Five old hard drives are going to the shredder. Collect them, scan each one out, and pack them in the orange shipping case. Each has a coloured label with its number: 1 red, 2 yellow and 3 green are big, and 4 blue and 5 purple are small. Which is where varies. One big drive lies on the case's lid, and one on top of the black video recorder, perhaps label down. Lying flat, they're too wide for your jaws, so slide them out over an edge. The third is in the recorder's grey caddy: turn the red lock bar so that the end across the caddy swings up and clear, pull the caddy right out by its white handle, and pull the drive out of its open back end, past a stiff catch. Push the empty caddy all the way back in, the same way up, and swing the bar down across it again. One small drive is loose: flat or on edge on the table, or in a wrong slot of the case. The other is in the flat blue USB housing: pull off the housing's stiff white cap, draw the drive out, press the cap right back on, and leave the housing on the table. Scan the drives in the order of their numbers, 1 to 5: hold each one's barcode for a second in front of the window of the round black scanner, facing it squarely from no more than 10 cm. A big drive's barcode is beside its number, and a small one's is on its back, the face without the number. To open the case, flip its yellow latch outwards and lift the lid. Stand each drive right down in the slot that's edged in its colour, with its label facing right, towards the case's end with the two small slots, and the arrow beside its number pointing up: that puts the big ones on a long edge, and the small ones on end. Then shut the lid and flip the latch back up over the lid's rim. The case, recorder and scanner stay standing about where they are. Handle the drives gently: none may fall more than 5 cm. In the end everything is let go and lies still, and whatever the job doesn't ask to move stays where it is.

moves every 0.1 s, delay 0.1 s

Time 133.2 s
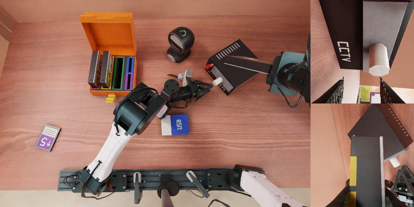C572 R583623310510578562488562423026 L555686321597506524507400495040

L484482510545498518500
L490481514552498519500
L493479516555499519500
L492480518557498520500
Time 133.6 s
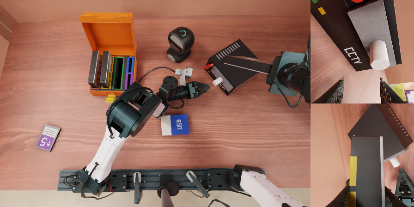C572 R583623310510578562488562423026 L553687322595516527526413458039

L490477520557497521500
L488476521557496521500
L488474521557496521500
L487475521557496522500
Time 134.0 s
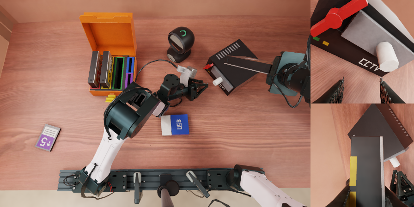C572 R583623310510578562488562423026 L551686327591519538542451424039

L486478520556495523500
L486478519555495523500
L485479518553495523500
L487484514543496520500
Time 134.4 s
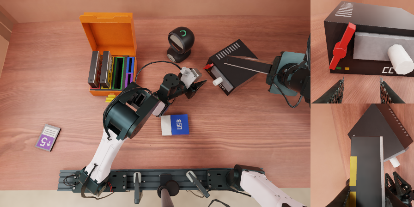C572 R583623310510578562488562423026 L549684333585516550550505413039

L488488510534496517500
L490492506522497511500
L491494503513498507500
L492497501507499504500
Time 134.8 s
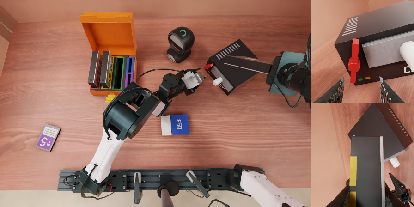C572 R583623310510578562488562423026 L548681335582512556550533420039

L493498500504499503500
L493498499503500502500
L493498499
L495496500
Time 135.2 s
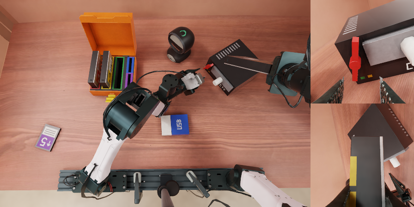C572 R583623310510578562488562423026 L547683335582513556549536421039

L497493501
L499492501
L500492500
L500492501
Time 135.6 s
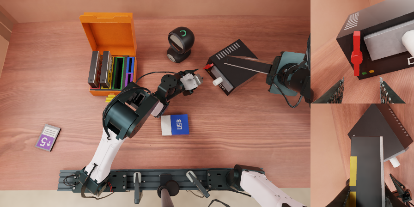C572 R583623310510578562488562423026 L546683335581514557549537421039

L500492501
L501493501
L501495500
L501498499
hold
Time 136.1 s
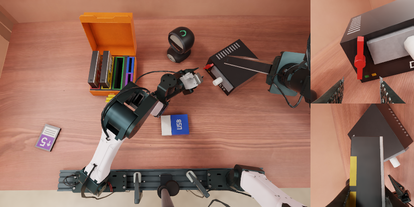C572 R583623310510578562488562423026 L546681335581512557549537422039

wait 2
L503498505
L506496510501501499500
L512496515501502499500
L516497518501503499500
L513505513499503501500
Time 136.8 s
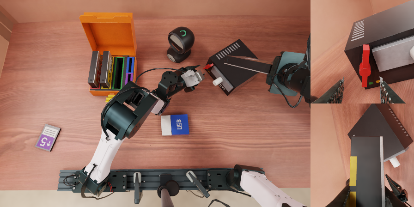C572 R583623310510578562488562423026 L548676339582509557550538422039

L513515508498503502500
L513522505497502502500
L514523505497502502500
L514524503497502503500
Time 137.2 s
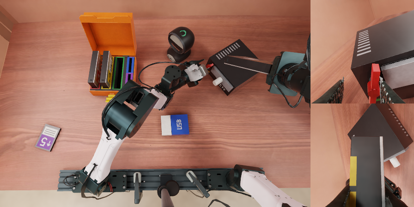C572 R583623310510578562488562423026 L551675342582508556549539422039

L514523503497502503500
L512521501497502502500
L511524500497501503500
L511527499497501503500
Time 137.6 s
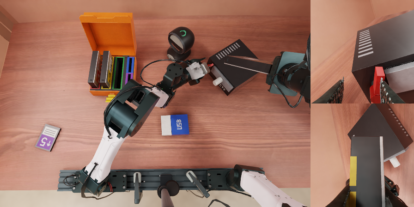C572 R583623310510578562488562423026 L552675344582509556549539422039

L512528500497501503500
L511528500497501503500
L511527499497501503500
L510526499497501503500
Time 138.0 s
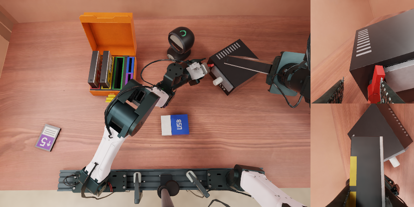C572 R583623310510578562488562423026 L552676343583509555548538421039

L510525499497501503500
L510525499497501503500
L510525499497500503500
L510525499497500503500
L510525499497500503500
L510525499497501503471
L510525499497501503471
L508523501497499503486
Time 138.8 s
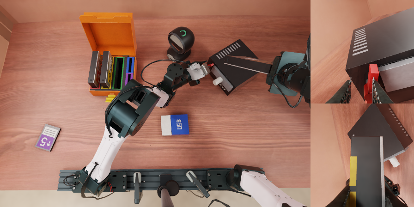C572 R583623310510578562488562423026 L553677342584510553546538420011

L507520503498498502500
L507520503498498502500
L507520503498498502500
L507520503503498506500
L507520503508499509500
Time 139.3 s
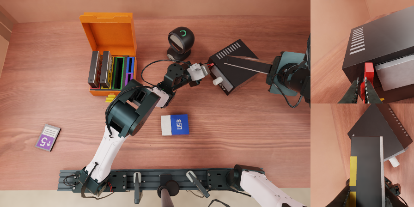C572 R583623310510578562488562423026 L553677342584510553546538420010

L507520503520500516500
L507520503530501522500
L507520503537502527500
L507520503541503530500
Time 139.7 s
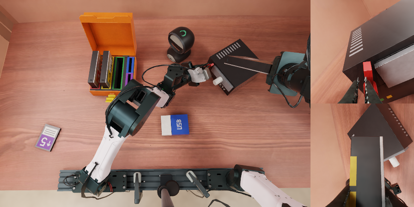C572 R583623310510578562488562423026 L553677343584510553536564432009

L507520502543503531500
L507520502544504531500
L507520502544504531500
L507520501544504531500
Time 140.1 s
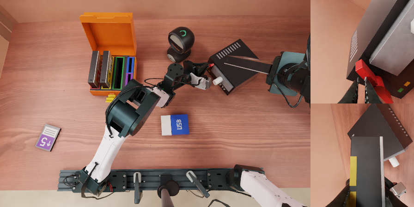C572 R583623310510578562488562423026 L553678343584510554511593466009

L506521501536503526500
L506521501528502522500
L506521501517501515500
L506521501509500509500
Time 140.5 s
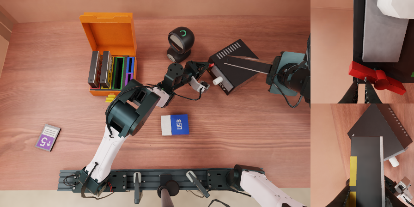C572 R583623310510578562488562423026 L553678343584510554489599498009

L507521501503500506500
L507521500500499504500
L506521500499499503500
L506521500498499503500
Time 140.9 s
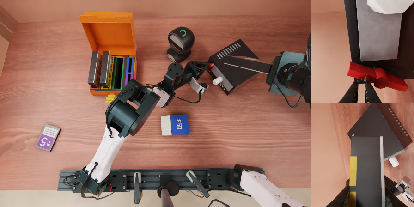C572 R583623310510578562488562423026 L553678343583510554487599503009

L506520501498499502500
L506520501497499502500
L499520498497499502538
L491518496497499502538
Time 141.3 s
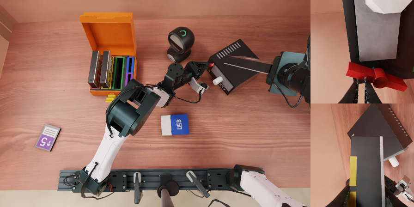C572 R583623310510578562488562423026 L553676344584507554488599505028

L489525491492499502518
L487535486487498502500
L489531487475498493500
L492518493466496483500
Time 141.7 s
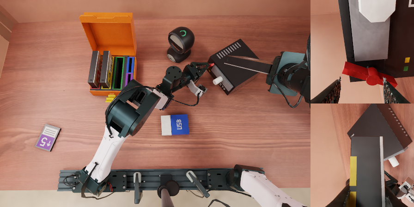C572 R583623310510578562488562423026 L551681340584512554488599498046

L495512496456495475500
L496512497449494471500
L496513497445494468500
L496514497443493467500
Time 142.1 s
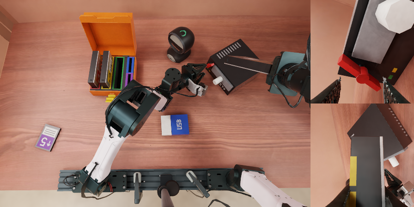C572 R583623310510578562488562423026 L551681340584511553514590459046

L496516497442494468500
L496519497442494468500
L496519497451495473500
L496519497459496479500
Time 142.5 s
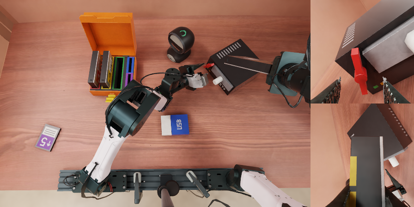C572 R583623310510578562488562423026 L551680340584510553541551425046

L496521496472498487500
L496521496482499493500
L496521496488500498500
L496522496491500500500
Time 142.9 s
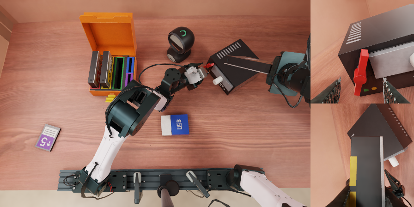C572 R583623310510578562488562423026 L551680340584510553548532418046

L496522496493500501500
L496522496493500501500
L497519497495500501500
L498512498497500501500
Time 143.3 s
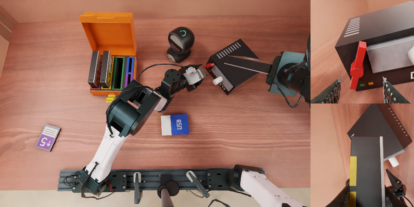C572 R583623310510578562488562423026 L550684339584513553548528417046

L499505499
hold
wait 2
L501492506504501501500
L503484511509501502500
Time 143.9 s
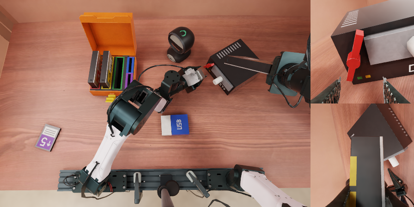C572 R583623310510578562488562423026 L550685339584514553548527417046

L505482514514502504500
L508478516519503507500
L514481512517503506500
L517485508513503504500
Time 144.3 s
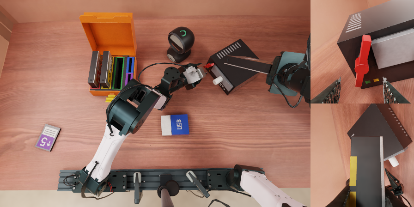C572 R583623310510578562488562423026 L550683342584513553545538419046

L516487505510502502500
L516490504507502502500
L516491505505501501500
L516489504505501500500
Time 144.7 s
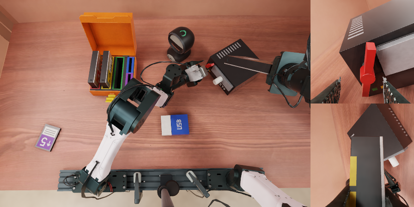C572 R583623310510578562488562423026 L552682345584513553544542420046

L513492502504501500500
L510497500503501501500
L509500499502501501500
L509500499502500501500
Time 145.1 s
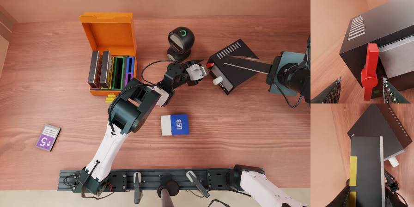C572 R583623310510578562488562423026 L552683345584514553543542420046

L509497499
L509494499
L509493499
L509493499
L509494499
L509494499
L508493500
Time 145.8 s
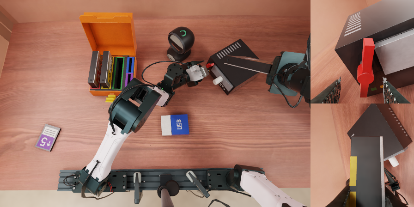C572 R583623310510578562488562423026 L553684344584514552543542420046

L505494501
L502496503
L500498502
hold
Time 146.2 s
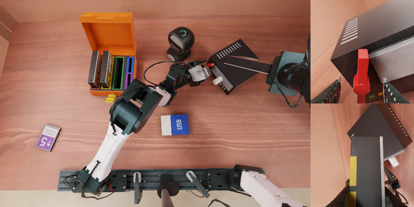C572 R583623310510578562488562423026 L555683344584513552542544421046

hold
hold
hold
L500500500500501500464
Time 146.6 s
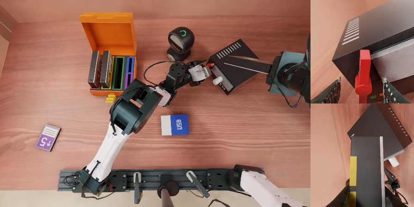C572 R583623310510578562488562423026 L555683345584513553543544421046

L500500500499501500464
L500500500500501500483
L499499501500500500494
L499499501500500500494
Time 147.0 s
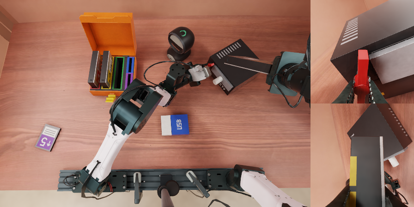C572 R583623310510578562488562423026 L555683344584513552542544421017

L499499501500500500494
L499499501505501503490
L499499501509501506490
L499499501521503513490
L499499501531504519490
L499499501538505523490
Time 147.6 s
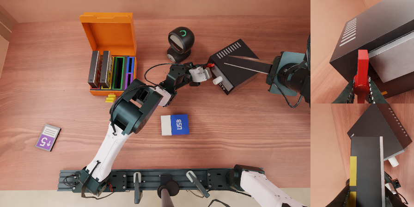C572 R583623310510578562488562423026 L555683345584513553537559428017

L499499501542506526490
L499500500544507527490
L500500498545508528490
L500500497545509528490
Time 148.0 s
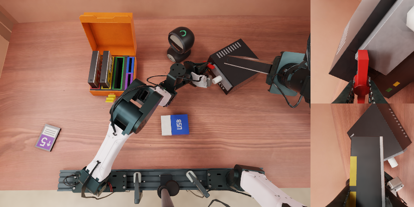C572 R583623310510578562488562423026 L554683346582513556515589457017

L501500496544509528490
L501501496536508524490
L501501496529508519490
L501501496518506512490
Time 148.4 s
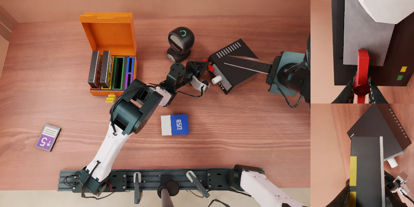C572 R583623310510578562488562423026 L554683346582512556490599493017

L501501496510505507490
L501501496508505506490
L501501496507505505490
L501501496506505505490
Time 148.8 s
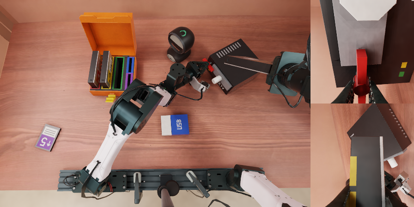C572 R583623310510578562488562423026 L554683346582512556487599497017

L501502496506505505490
L501501496505505504490
L501501495505504504490
L502501495503504503490
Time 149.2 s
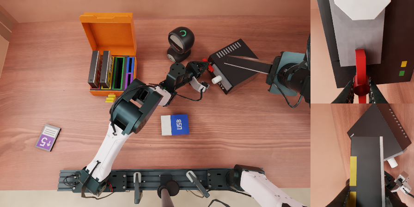C572 R583623310510578562488562423026 L554683346582513556485599500017

L501501496502503502490
L501501496
L501501496
L501501496
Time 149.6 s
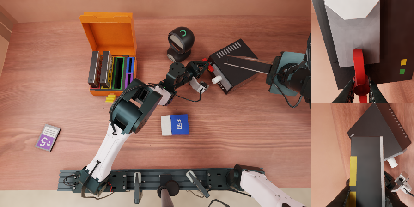C572 R583623310510578562488562423026 L554683346583513555482598504017

L501501496
L501501496497501499490
R493505507499496499490 L501502496497501499529
R487511515499492499490 L501502496497501499529
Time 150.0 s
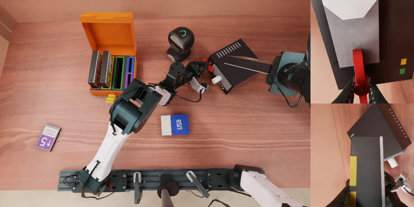C572 R583623310509578562488562423026 L554683346583513553481598505026

R471524528497483497490 L491498495495499497519
R457537535495477496490 L479496496493496495500
R446548534493472495490 L467490493490495493528
R442551530494471494490 L459480492488494492527
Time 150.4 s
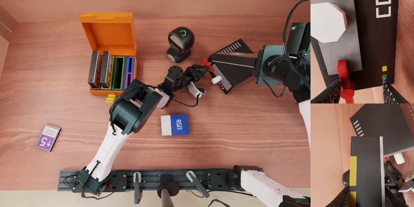C572 R571631321500579562506562421026 L551688339586517549480598501060

R453541519495476495490 L447472498484493492513
R464531510496481496490 L439473502480492493500
R480518503498489497490 L437459509479491492500
R490509501499493498490 L439445513479489491500
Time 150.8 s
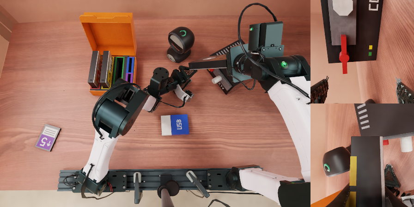C572 R558642327490581558524558422026 L533685336584526548481596481072

R496506499499496498490 L449430516482488489500
R497505499499497498490 L459423517485486487500
R497505499 L467420510483483484500
R497505499 L470420504480480482500
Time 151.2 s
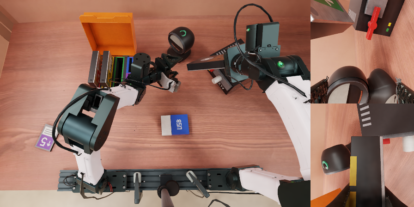C572 R558642327489581558526558423026 L520666338581530550490592461072

R498505499 L485426489474480477500
R499505499 L498435478469480472500
R499503499 L512462467467486472500
L526483458468493474500
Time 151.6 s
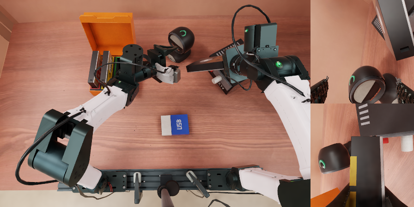C572 R557643326489582557528557423026 L520644329582525552513580441072

L525497466474497479500
L522498475481499483500
L516495492488497488500
L515499501491497492500
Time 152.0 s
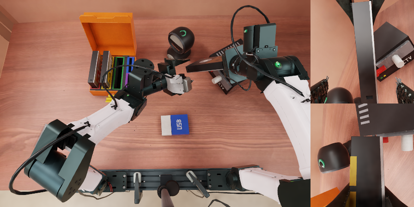C572 R557643326489582557528557423026 L530644317588519543522565427072

L511503508493496495500
L509503512494495496500
L505495513496494496500
L503488513498494496500
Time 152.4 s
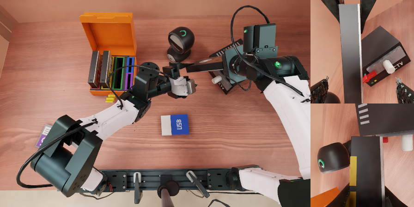C572 R557643326489582556528557423026 L533648316589521541521561423072

L502486513499494496500
L501488513499494496500
L501489512499494496500
L501489512499494496500
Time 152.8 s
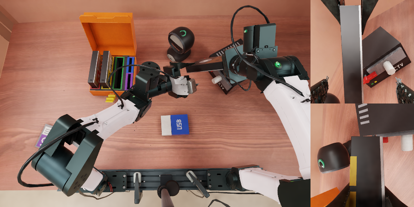C572 R557643326489582557528557423026 L533647317589520541522560423072

L500491511499494497500
L499495508499495498500
L499499505499496499500
L500500503
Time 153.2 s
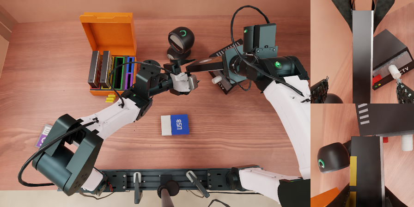C572 R557643326489582557528557423026 L534645319588518544526559424072

hold
hold
hold
hold
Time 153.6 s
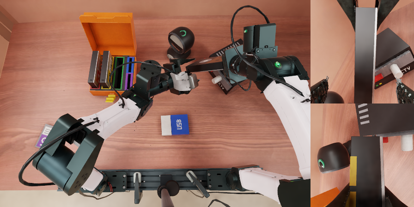C572 R557643326489582557528557423026 L534645319587518545527559424072

hold
L502502501501502500500
L504505503
L509511507500502499500
L512514509
L510513506
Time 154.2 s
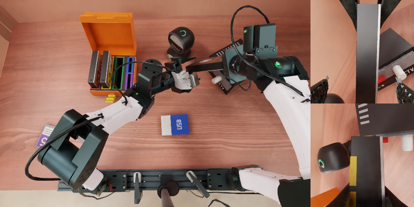C572 R557643326489582557528557423026 L536648323588517545528559425072

L510509504
L511503504499501500500
L511502504
L509503504
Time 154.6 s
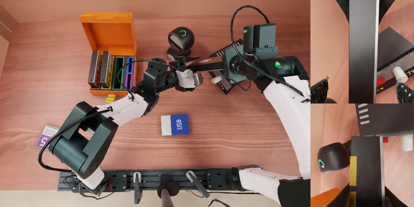C572 R557643326489582557528557423026 L540649324588516544527559424072

L506506504
L506505504
L506505504
L507504504
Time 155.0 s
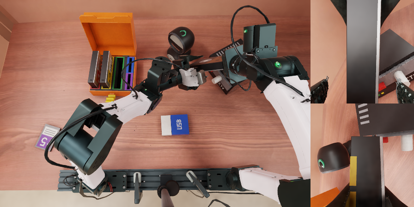C572 R557643326489582557528557423026 L542649325589516544527559424072

L504504502
L501505501
L500505500
L499505500
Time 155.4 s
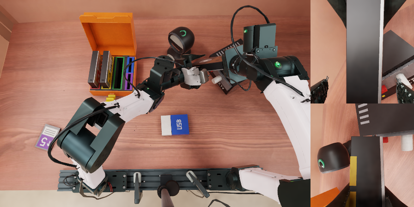C572 R557643326489582557528557423026 L543649326589516544527559424072

L499505500498500501460
L499504500498500501460
L500503500499500500460
L500502500499500500467
